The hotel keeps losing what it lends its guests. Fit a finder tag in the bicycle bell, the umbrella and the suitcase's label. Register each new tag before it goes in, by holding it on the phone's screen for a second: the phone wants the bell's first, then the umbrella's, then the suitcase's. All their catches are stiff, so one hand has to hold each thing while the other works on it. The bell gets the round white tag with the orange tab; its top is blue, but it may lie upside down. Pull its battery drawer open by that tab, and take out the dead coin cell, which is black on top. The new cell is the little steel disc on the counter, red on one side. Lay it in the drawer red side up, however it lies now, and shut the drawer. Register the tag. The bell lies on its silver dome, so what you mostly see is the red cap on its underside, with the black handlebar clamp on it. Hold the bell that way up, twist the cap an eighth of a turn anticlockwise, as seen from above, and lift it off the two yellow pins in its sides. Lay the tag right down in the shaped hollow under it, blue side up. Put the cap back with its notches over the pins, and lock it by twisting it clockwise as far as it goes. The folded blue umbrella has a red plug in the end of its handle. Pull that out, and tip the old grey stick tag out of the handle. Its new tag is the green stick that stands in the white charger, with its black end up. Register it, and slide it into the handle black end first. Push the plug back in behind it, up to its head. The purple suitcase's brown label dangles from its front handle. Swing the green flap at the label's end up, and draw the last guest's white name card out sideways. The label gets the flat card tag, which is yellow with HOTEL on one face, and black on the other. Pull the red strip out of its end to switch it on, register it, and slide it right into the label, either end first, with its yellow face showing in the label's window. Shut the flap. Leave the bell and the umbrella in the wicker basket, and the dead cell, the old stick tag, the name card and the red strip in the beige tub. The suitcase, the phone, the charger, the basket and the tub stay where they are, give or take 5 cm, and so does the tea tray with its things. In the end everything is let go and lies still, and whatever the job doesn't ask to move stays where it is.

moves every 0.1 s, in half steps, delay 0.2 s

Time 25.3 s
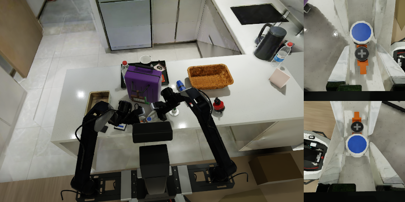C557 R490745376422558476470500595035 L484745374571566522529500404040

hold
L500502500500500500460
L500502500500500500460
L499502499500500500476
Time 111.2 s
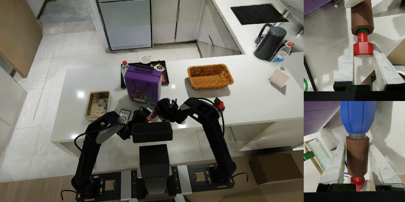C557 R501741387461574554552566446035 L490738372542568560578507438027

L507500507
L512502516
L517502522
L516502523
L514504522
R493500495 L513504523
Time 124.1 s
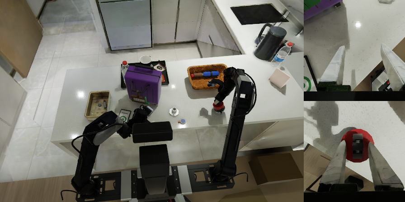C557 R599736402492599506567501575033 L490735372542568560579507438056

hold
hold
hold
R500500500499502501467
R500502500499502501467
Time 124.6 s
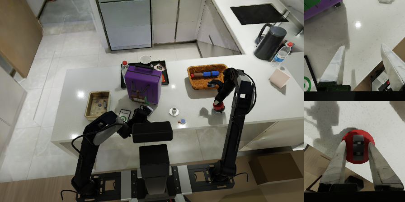C557 R599737402492599506566501575033 L490735372542568560579507438056

R501500501500500500482
R501500499500500500488
R501502499500500500488
R501500499500500500488
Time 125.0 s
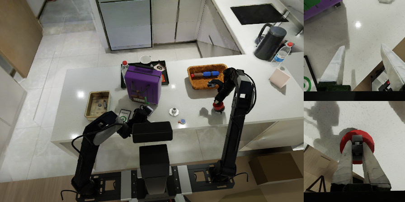C557 R599737402491599506567501575014 L490735372542568560579507438056

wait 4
R491474490 L501504501500510497539
R481446479 L503508503503520494539
R449438471507492505490 L500510508508528490524
R424440472515484508490 L500510508509534489505
R387458459521476514490 L502514509509542486500
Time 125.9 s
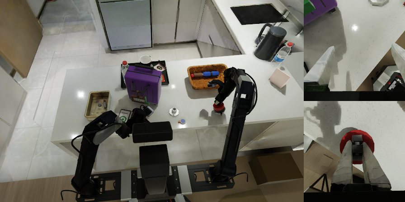C557 R597733398490599505567503574014 L492734372551565557571506430092

R369472451522470518490 L507512510512550484500
R358480445520468519490 L504514513512550484500
R360486446519468521490 L502516514512548484500
R359490452520466522490 L505510517512542484500
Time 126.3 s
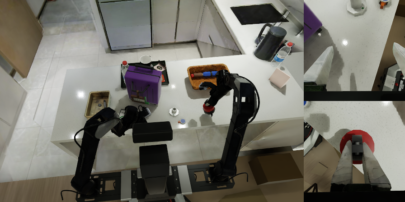C557 R576726391479596515555499584014 L495735372575554539543506410095

R359492455519466524490 L505510517509538486500
R356496457517466525490 L504508513508530490500
R356500460519464526490 L502506514506520492500
R357508462517462528490 L502504511503514494500
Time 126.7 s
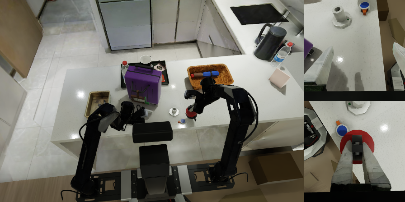C557 R549726382460590519535496593014 L496736373589542517514511401095

R357512462514460528490 L501506507502512496500
R377514471513464523490 L500504506502508496500
R396514478510470520490 L498504507501504499500
R430506488508480515490 L498504507501504499500
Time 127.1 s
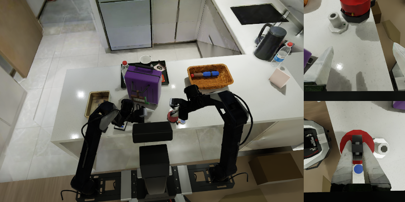C557 R523728375441579515513491599014 L497737373592538508503513401095

R451500493507486510490 L500502506
R469494498505490509490 L498502507
R476490500505492509490 L498502504
R484488503505496506490 L498502504
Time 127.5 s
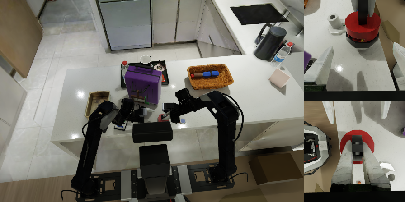C557 R511731372433574510502489599014 L497737374593537506501513401095

R487486504506496503490 L497502503
R490488501504496504490
R489488502
R490486504
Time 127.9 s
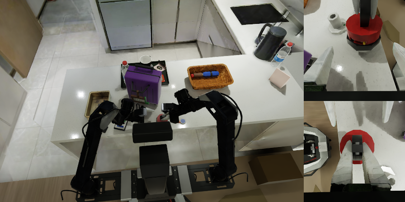C557 R510732372432573509500488599014 L497737374593537506501513401095

R490488504
R491488502
R494490503
R496492501
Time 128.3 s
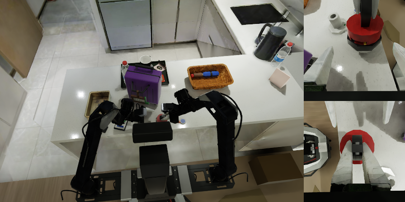C557 R509731372432572509500488599014 L497737374593537506501513401095

R497496503
hold
hold
hold
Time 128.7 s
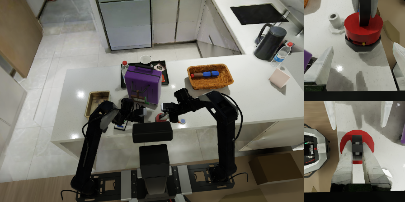C557 R509730372431572509499486599014 L497737374593537506501513401095

hold
L524510500
L545518499503500500500
L557524494
L557522494
L543516499
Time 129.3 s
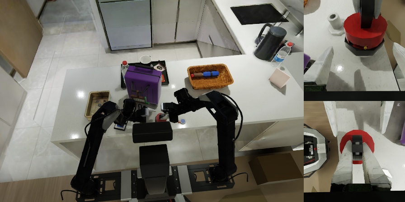C557 R509730372431571509499486599014 L501740374592537506501514401095

L533510500
L521504500
L516502499
L508500500
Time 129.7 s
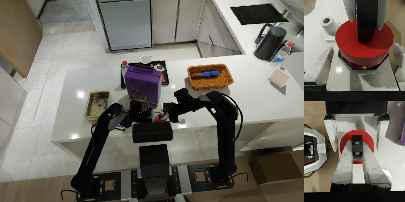C557 R509730372431572509499486599014 L509743374592538506501514401095

L506498500
L504498499
L504498499
hold
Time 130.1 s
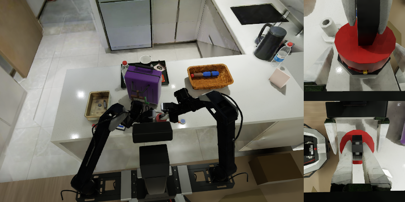C557 R509730372431572509499486599014 L510743374593537506500514401095

hold
hold
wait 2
L500500500500500500460
L500500500500500500460
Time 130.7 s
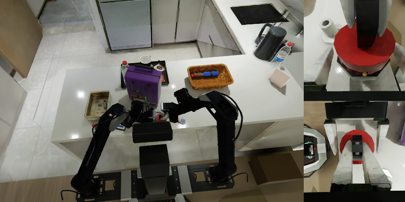C557 R509730372431572509499486599014 L510743374593537506500514401095

L500500500500500500460
L500500500500502500460
L500500500500502500460
L499500501501500501460
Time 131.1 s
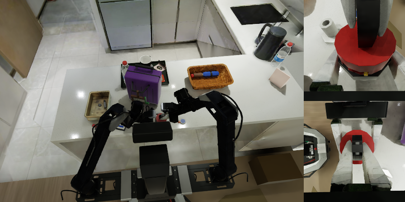C557 R509730372431572509499487599014 L510743374593537506501514401068

L499500501
hold
hold
hold
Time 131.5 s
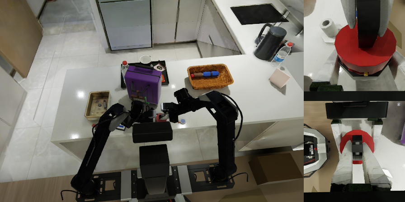C557 R509730372431572509499487599014 L510743374592538506500515401068

R503500500502480496490
R504500502505460493490
R503500503505448490490
R501500501503442489490
R501500501503440489490
R499500501505442487490
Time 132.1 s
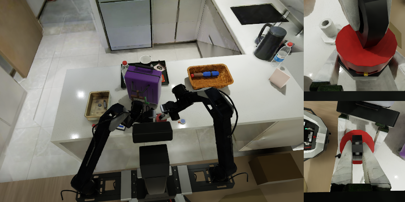C557 R509730371435575491467482593014 L510743374592538506500515401068

R500500500502458490490
R500500503500470492490
R501500501500482494490
R501504501502490496490
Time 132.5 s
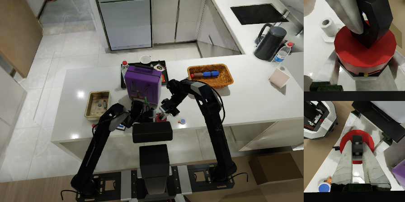C557 R509730371446579472435482574014 L510744374592539506501514401068

R504506496499494496490 L501492501
R505508493497498494490 L503490503
R506510495 L503490503
R506510495 L503490503
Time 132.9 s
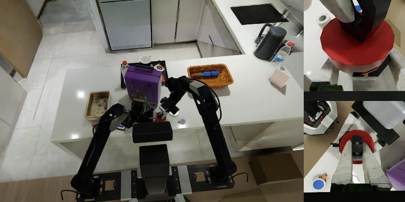C557 R508729372448580470430481569014 L510745374592540506501513401068

R507510493 L503492503
R506508495 L501496501
R504506496 L501496501
R503506497
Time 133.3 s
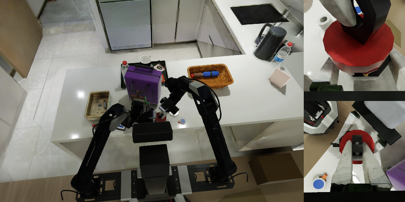C557 R508729372449581470430481569014 L510745374592539506501513401068

R503506497
R503504497 L501496501
R503504497
R501504499
R501504499
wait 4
R504476499
R506452495
R514444506501506504490
R523446517500512506490 L494510500
R556462544497528506490 L493516498
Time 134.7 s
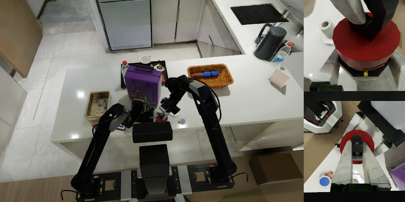C557 R510727370452582468429486569014 L511743374592538506500515401068

R583476565494540505490 L496514498
R607494579493550504490 L496514498
R615508582490554504490 L497510497
R613522583493552504490 L499504499
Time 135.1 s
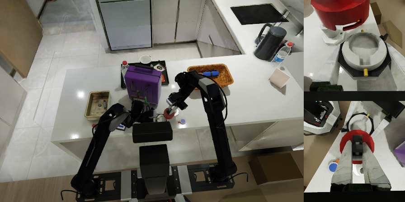C557 R523723378448581474443489581014 L510743374592538506500515401068

R612532585493550504490
R605544580493548504490
R604552579496546504490
R578548562500534503490
